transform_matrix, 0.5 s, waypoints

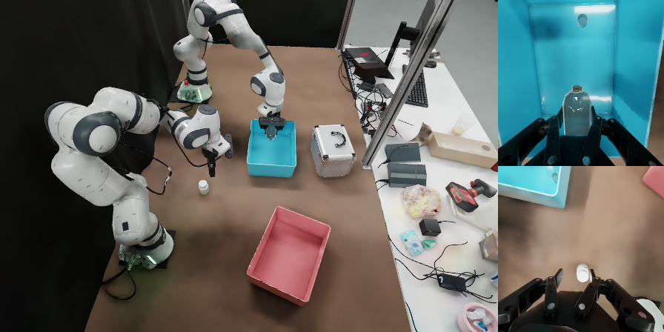R 198 -191 142, -4 -4 -100, 20 -98 3, 62. L 465 141 73, -1 0 -100, -100 2 1, 55. Camera 431 -981 1180, -5 62 -78, 100 8 0
right matrix: 0.978 0.205 -0.045 0.198 0.203 -0.978 -0.039 -0.191 -0.052 0.029 -0.998 0.142; gripper: 0.062
left matrix: -0.019 -1.000 -0.013 0.465 -1.000 0.019 -0.001 0.141 0.001 0.013 -1.000 0.073; gripper: 0.055

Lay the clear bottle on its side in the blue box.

right matrix: 0.995 0.098 -0.002 0.155 0.098 -0.995 -0.001 -0.214 -0.002 0.001 -1.000 0.119
left matrix: -0.010 -1.000 0.002 0.476 -1.000 0.010 0.005 0.132 -0.005 -0.002 -1.000 0.036; gripper: 0.015
